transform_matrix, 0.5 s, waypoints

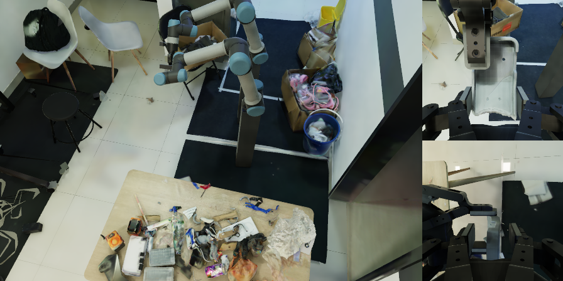R 576 193 339, 6 64 -77, -8 -76 -64, 40. L 566 238 302, -8 -76 -64, -99 10 1, 47. Camera 169 1807 1887, 5 -55 -83, -100 -8 0
right matrix: 0.995 -0.082 0.063 0.576 -0.103 -0.764 0.637 0.193 -0.004 -0.640 -0.768 0.339; gripper: 0.040
left matrix: -0.063 -0.995 -0.083 0.566 -0.639 0.104 -0.762 0.238 0.767 0.005 -0.642 0.302; gripper: 0.047

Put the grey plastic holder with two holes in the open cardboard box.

right matrix: 0.995 -0.081 0.064 0.576 -0.103 -0.763 0.638 0.192 -0.003 -0.641 -0.768 0.336; gripper: 0.000
left matrix: -0.062 -0.995 -0.083 0.566 -0.638 0.104 -0.763 0.238 0.767 0.006 -0.641 0.302; gripper: 0.007
